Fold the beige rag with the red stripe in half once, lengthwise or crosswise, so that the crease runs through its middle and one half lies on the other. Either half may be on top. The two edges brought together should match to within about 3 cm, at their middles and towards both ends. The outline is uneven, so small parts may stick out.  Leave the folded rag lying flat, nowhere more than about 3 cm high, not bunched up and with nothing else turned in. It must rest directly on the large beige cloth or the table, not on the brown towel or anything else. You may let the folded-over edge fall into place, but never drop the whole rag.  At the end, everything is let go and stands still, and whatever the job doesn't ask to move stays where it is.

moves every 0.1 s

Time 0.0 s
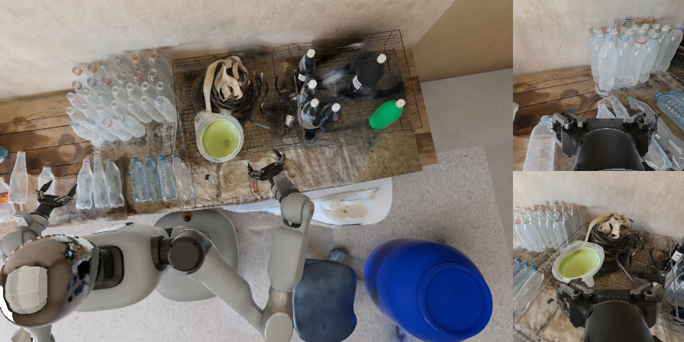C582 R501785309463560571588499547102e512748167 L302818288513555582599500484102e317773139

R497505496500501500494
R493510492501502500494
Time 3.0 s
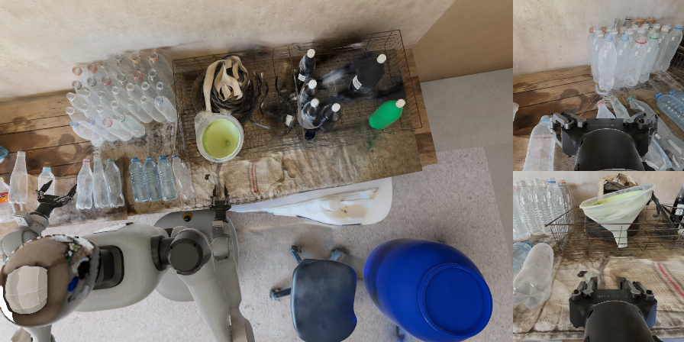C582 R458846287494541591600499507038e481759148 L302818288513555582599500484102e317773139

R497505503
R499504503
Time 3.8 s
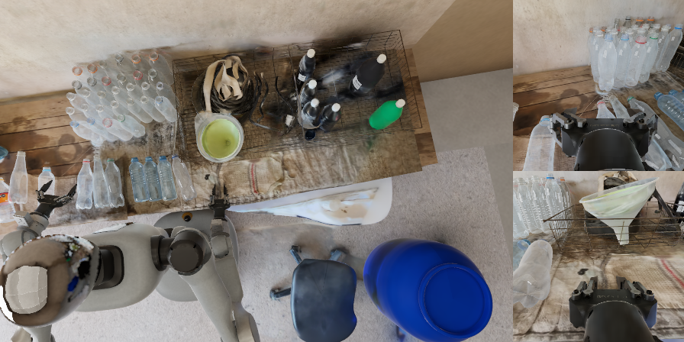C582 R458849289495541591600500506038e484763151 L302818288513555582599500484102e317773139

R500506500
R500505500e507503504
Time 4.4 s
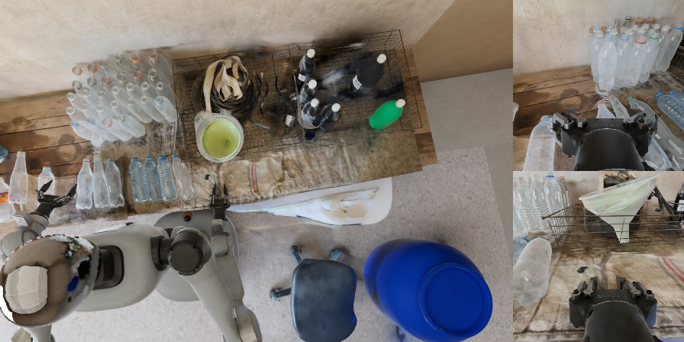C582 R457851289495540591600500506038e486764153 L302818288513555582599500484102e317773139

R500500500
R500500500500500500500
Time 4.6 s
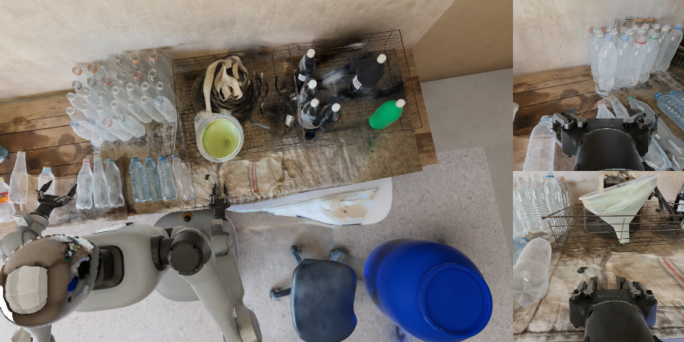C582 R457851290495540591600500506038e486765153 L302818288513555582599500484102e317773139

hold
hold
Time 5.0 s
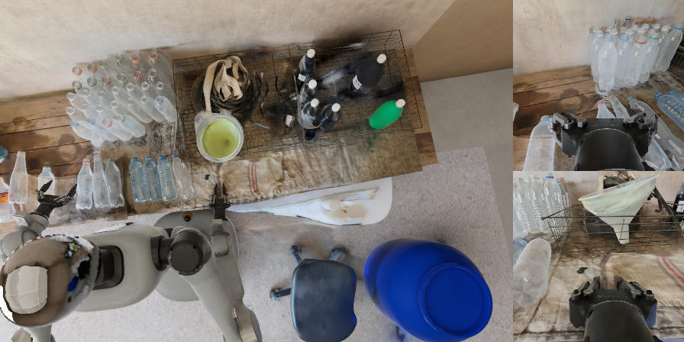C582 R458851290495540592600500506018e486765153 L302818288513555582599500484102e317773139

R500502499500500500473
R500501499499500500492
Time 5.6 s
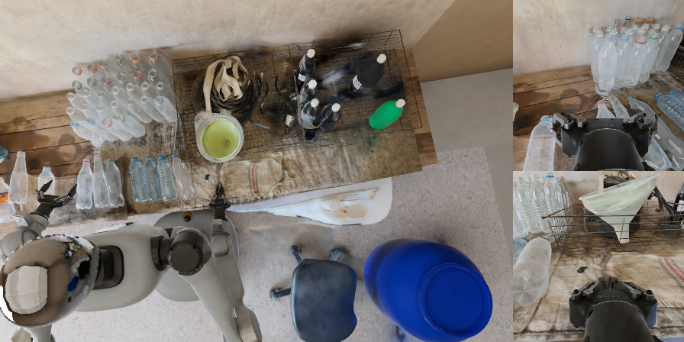C582 R458851290495540591600500506009e486765153 L302818288513555582599500484102e317773139

hold
hold
R500495500500500502492
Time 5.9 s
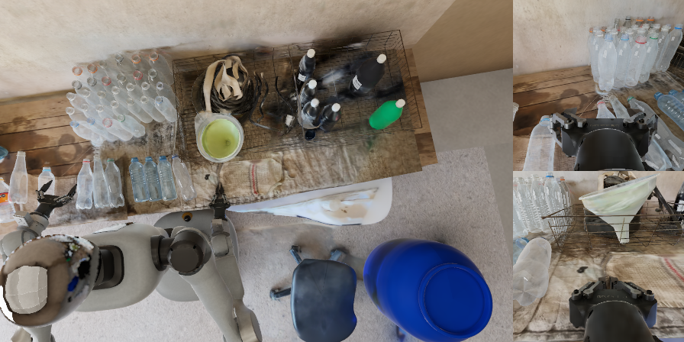C582 R457851289495540591600500506009e486764153 L302818288513555582599500484102e317773139

R501489500499500505492
R502481500499499508492
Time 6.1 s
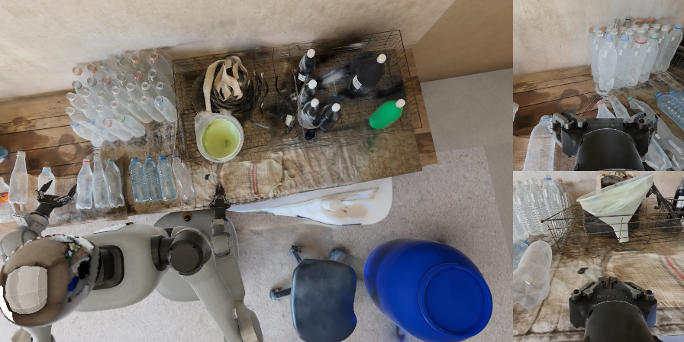C582 R458851289494541591600504505009e486763153 L302818288513555582599500484102e317773139

R503473502499498509492
R506467503499498512492
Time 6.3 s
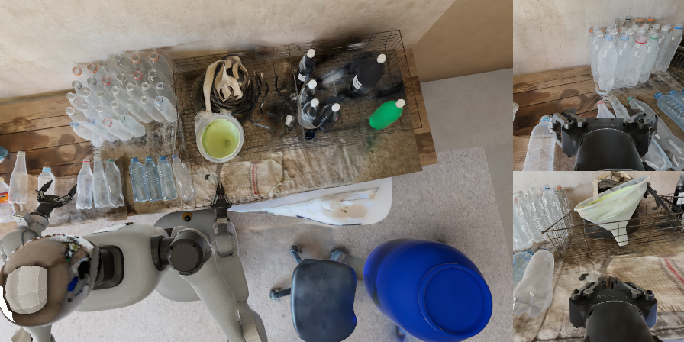C582 R459845289489542590599514506009e491757153 L302818288513555582599500484102e317773139

R507463503499499514492
R513462503500499515492
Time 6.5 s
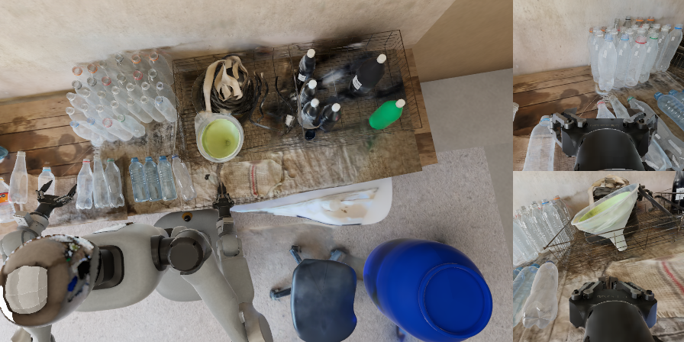C582 R461838289484541590597525506009e495751153 L302818288513555582599500484102e317773139

R516462503500498517492
R522465504499498517492
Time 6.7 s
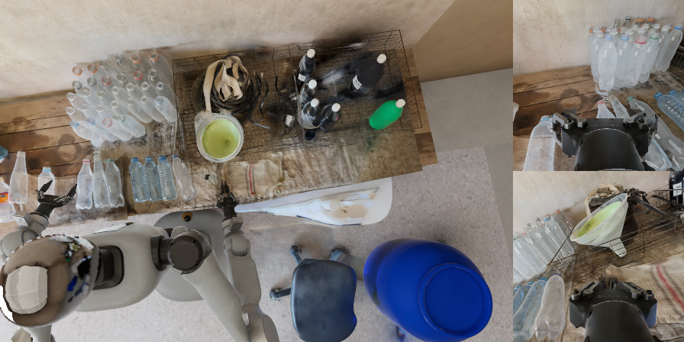C582 R464831290478539589592539506009e499744155 L302818288513555582599500484102e317773139

R524468504499498517492e509473503
R528472504499499516492e504481501
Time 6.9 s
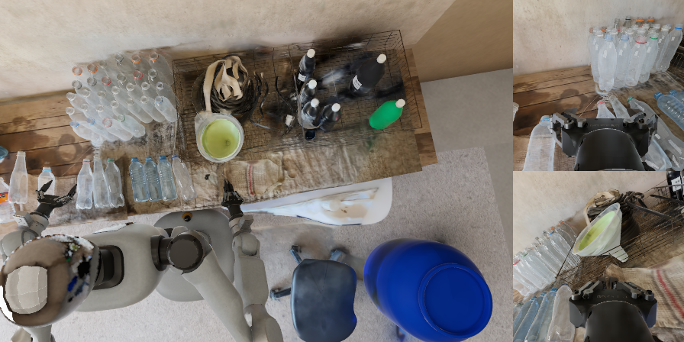C582 R467826290472537589587549507009e501739155 L302818288513555582599500484102e317773139

R535476504499500516492
R538481504499499516492
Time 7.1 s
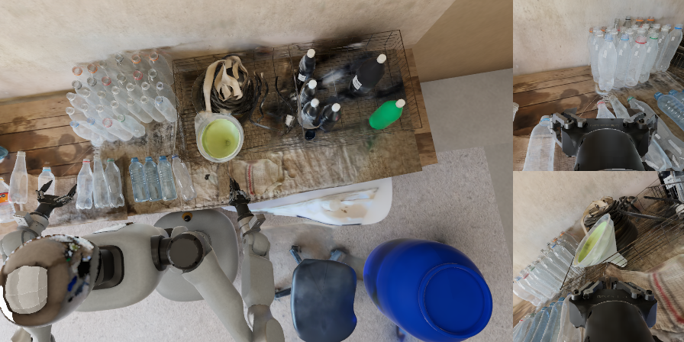C582 R475819291467533588578562507009e502736156 L302818288513555582599500484102e317773139

R542485505499498516492
R545491505498499516492e508511507
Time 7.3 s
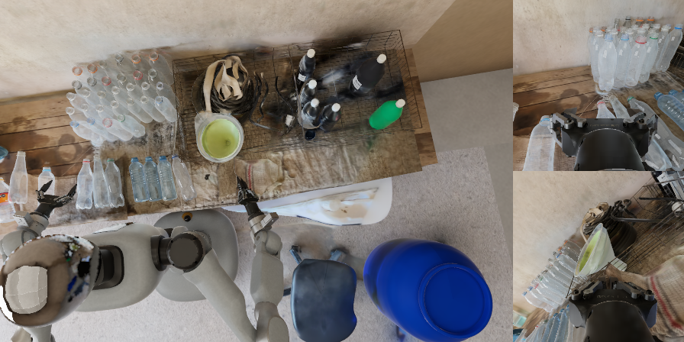C582 R483817292461529587569572507009e505736158 L302818288513555582599500484102e317773139

R548495505498499515492e509517509
R550498508499500514492
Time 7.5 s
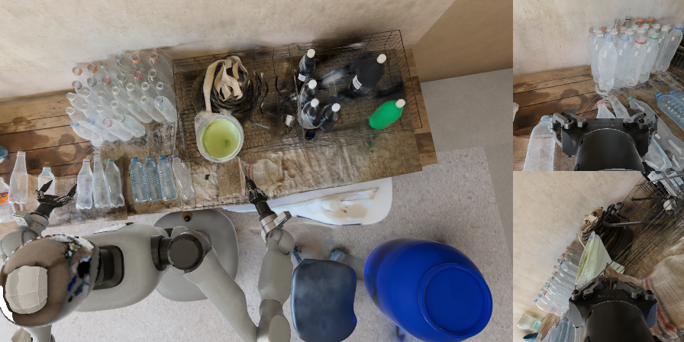C582 R489816292458526587562578506009e506738159 L302818288513555582599500484102e317773139

R550504509499499513492
R547512509499498510492
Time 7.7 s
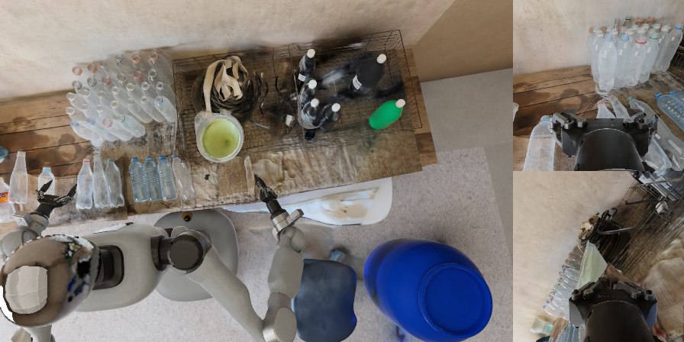C582 R501816294454522586552585506009e512742165 L302818288513555582599500484102e317773139

R545519509499498507492
R540527508499499504492
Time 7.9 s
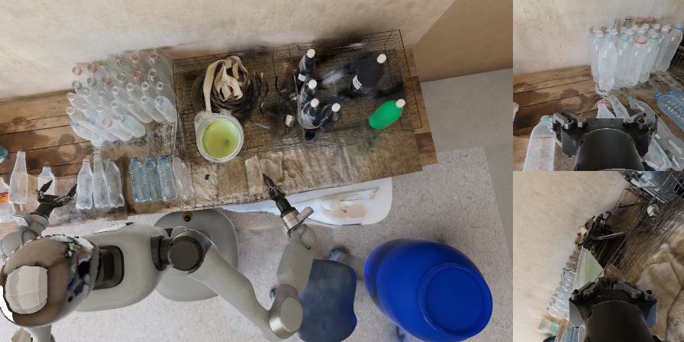C582 R509821295451520585547588507009e516745171 L302818288513555582599500484102e317773139

R536532508499499501492
R529533506
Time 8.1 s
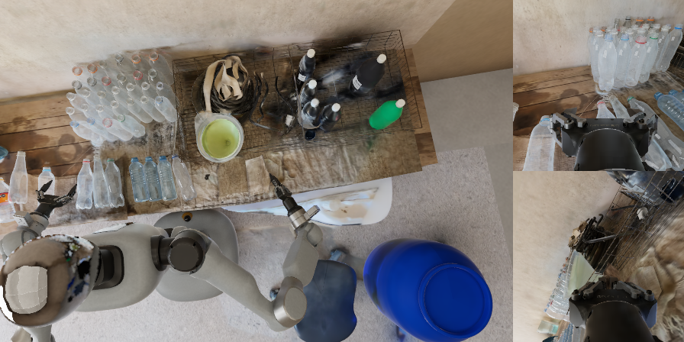C582 R515825296451519585546588507009e519749176 L302818288513555582599500484102e317773139

R525531506500498499492
R522527505
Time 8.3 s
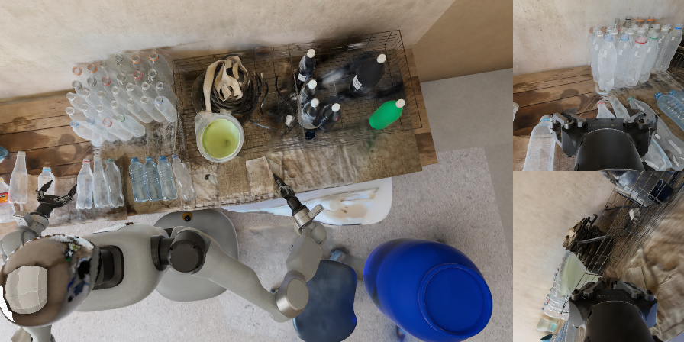C582 R520833297449520584546588507009e522754182 L302818288513555582599500484102e317773139

R522522507e504524521
R518517505e502520516
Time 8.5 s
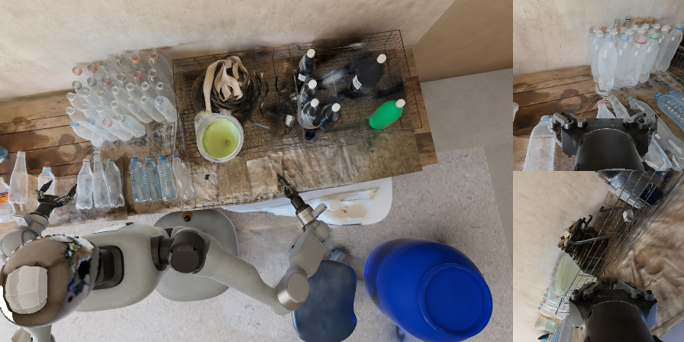C582 R524837298449520584547588507009e522758186 L302818288513555582599500484102e317773139

R517512505500499500492
R513508504
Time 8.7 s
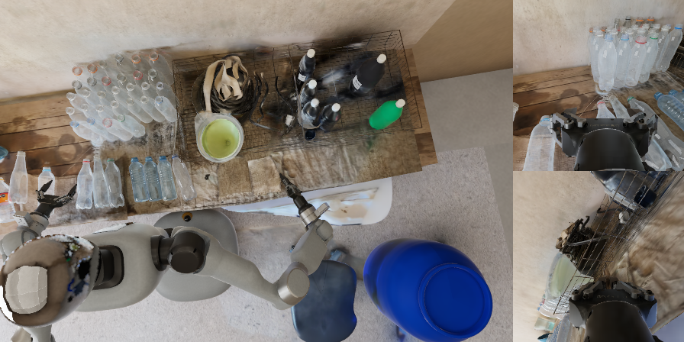C582 R527839298449520583546588508009e523761189 L302818288513555582599500484102e317773139

R510505505
R504502503
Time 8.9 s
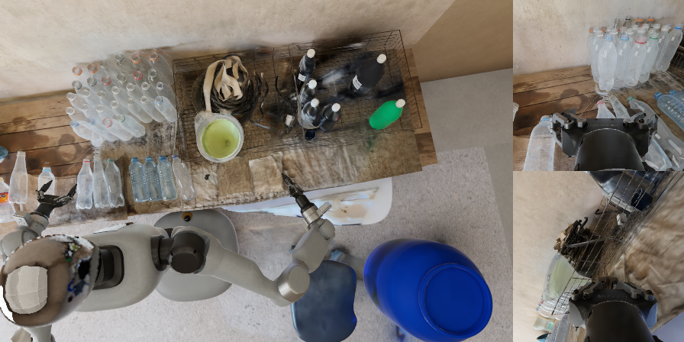C582 R529840299449520583546588507009e523762190 L302818288513555582599500484102e317773139

hold
hold
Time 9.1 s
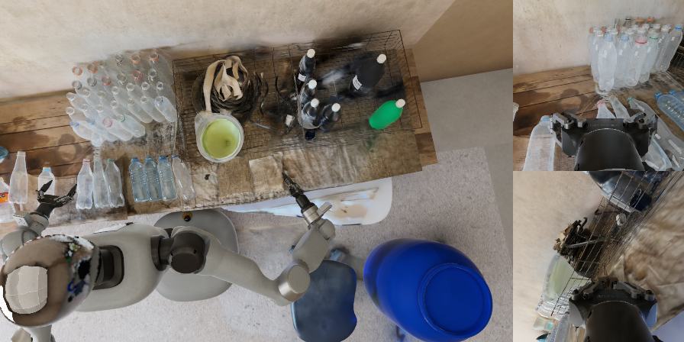C582 R529840299449520583547588507009e523762191 L302818288513555582599500484102e317773139

hold
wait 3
R500500500501500500522
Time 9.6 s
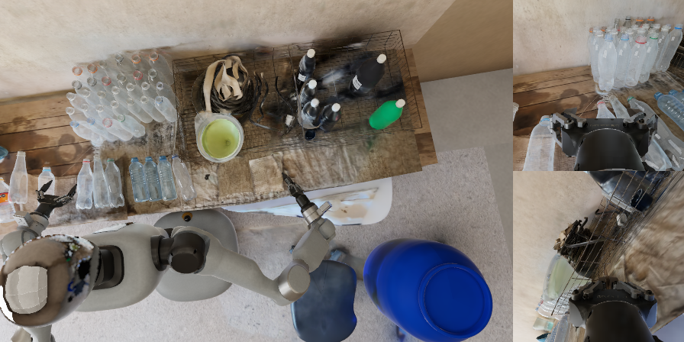C582 R529840299448520583546588508010e523762191 L302818288513555582599500484102e317773139

R500500500501500500522
R500501500500500500518
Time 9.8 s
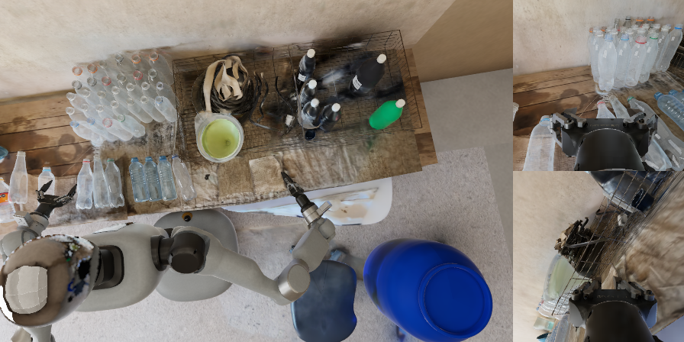C582 R529840300448519583546588508026e523762191 L302818288513555582599500484102e317773139

R500501499500500500506
hold
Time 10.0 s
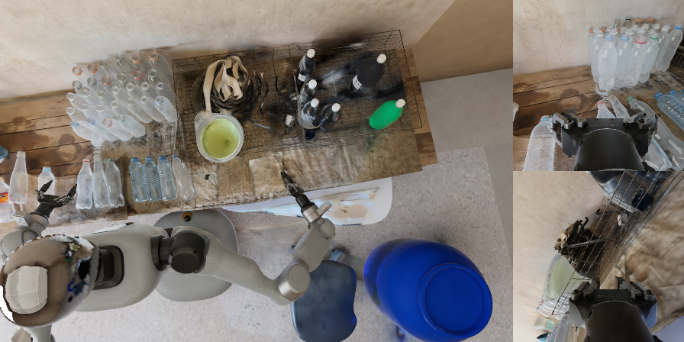C582 R529840299448520583546588508029e523762191 L302818288513555582599500484102e317773139

hold
hold
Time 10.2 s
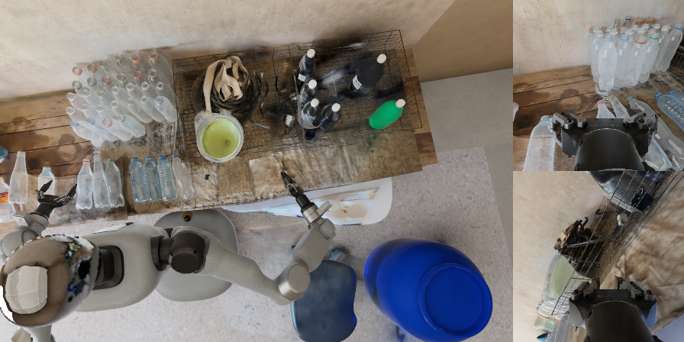C582 R529840299448520583547588508029e523762191 L302818288513555582599500484102e317773139

hold
R505497494
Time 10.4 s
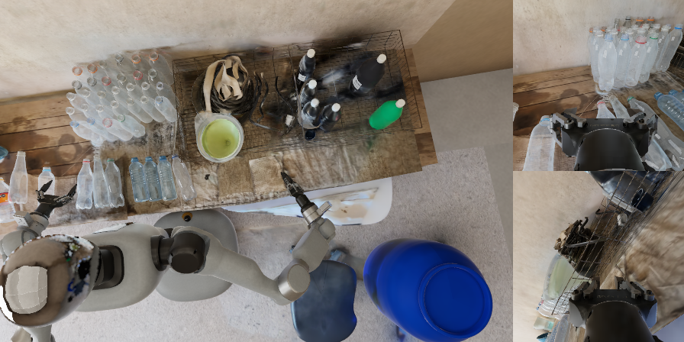C582 R529840299448519583546588509029e523762191 L302818288513555582599500484102e317773139

R510495488
R517490480499500499507
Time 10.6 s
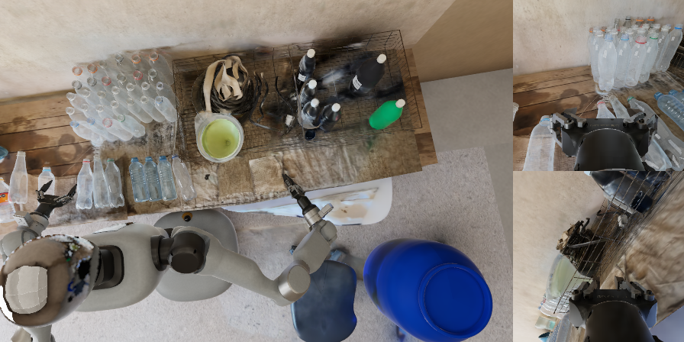C582 R531838296448519583546588509030e524761190 L302818288513555582599500484102e317773139

R520485477499500499507
R519476477499500499523
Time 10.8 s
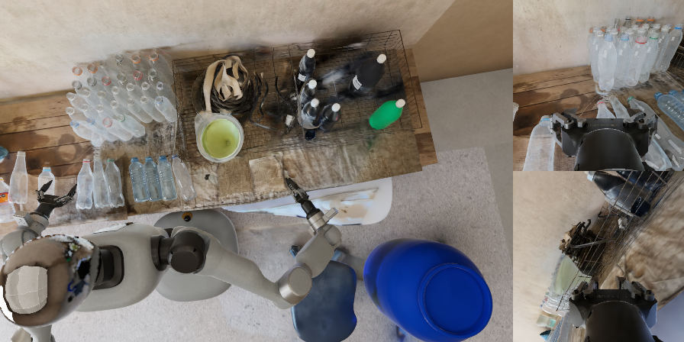C582 R534836293448519583547588509034e524759189 L302818288513555582599500484102e317773139

R517470479499501500520
R511470484500500500529
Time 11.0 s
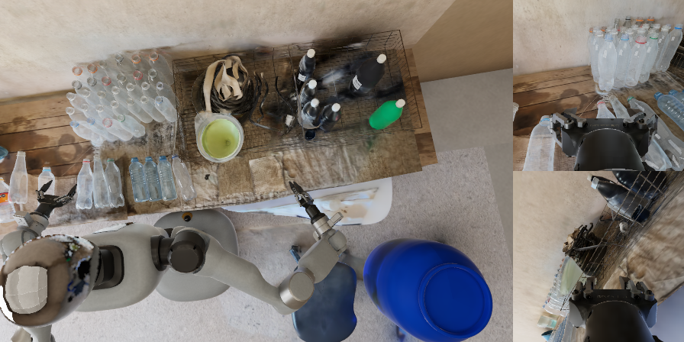C582 R538830288449520583547588508050e524753187 L302818288513555582599500484102e317773139

R506475488500500500520
R503486494500500500512
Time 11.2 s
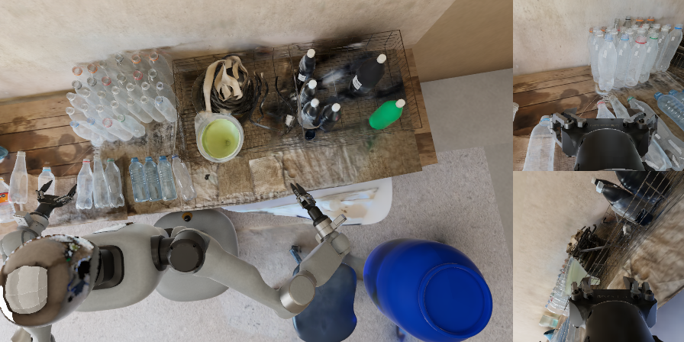C582 R539825285449520583547588508067e524749185 L302818288513555582599500484102e317773139

R501495498
hold
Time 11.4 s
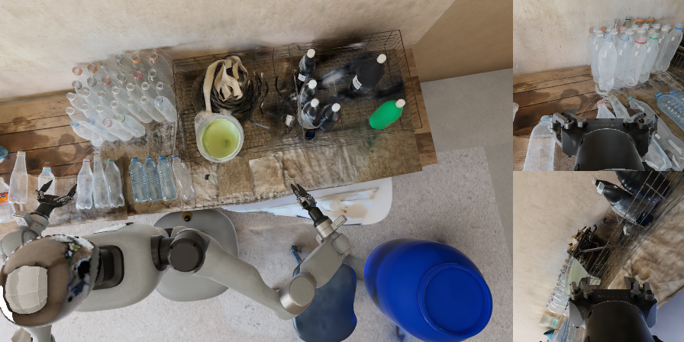C582 R539824285449520583547588508069e524748185 L302818288513555582599500484102e317773139

hold
hold
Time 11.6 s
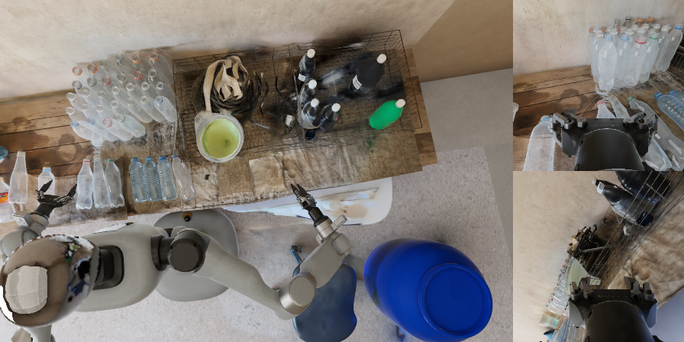C582 R539824285449520583547588508069e524748185 L302818288513555582599500484102e317773139

hold
hold
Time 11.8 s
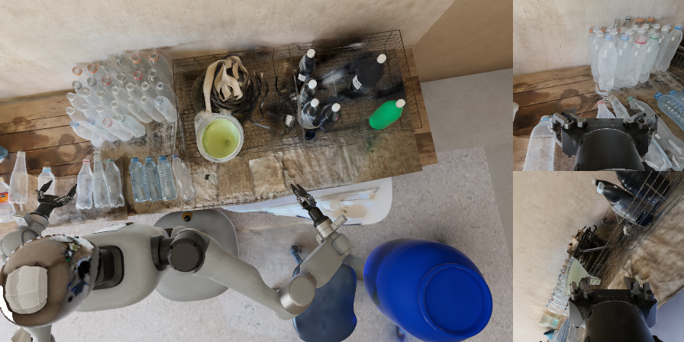C582 R539824285449520583547588508069e524748185 L302818288513555582599500484102e317773139

hold
hold
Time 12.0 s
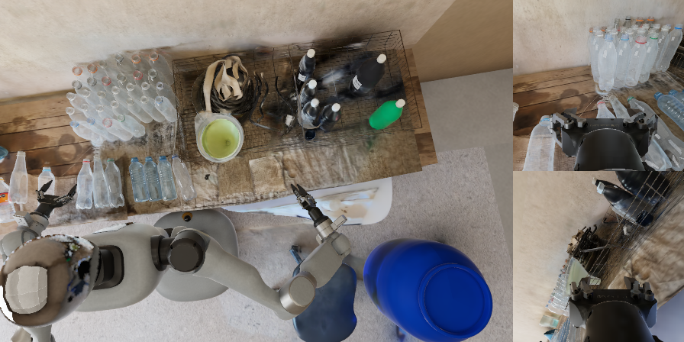C582 R539824285449520583547588508069e524748185 L302818288513555582599500484102e317773139

hold
hold
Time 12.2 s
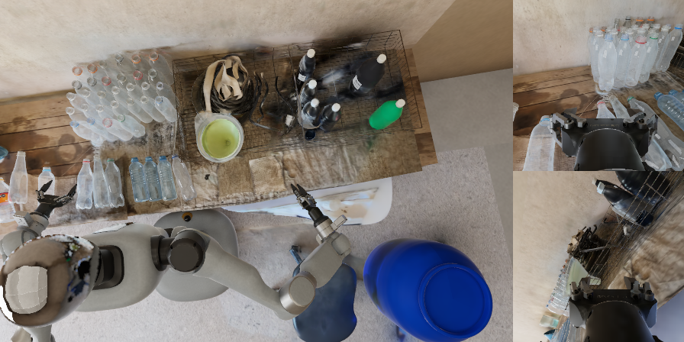C582 R539824285449520583547588508069e524748185 L302818288513555582599500484102e317773139

hold
hold
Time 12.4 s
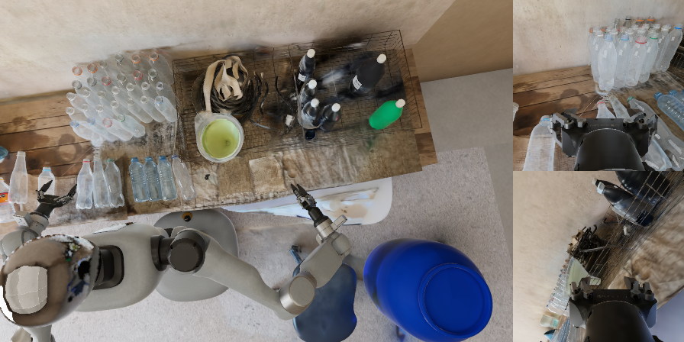C582 R539824285449520583547588508069e524748185 L302818288513555582599500484102e317773139

done
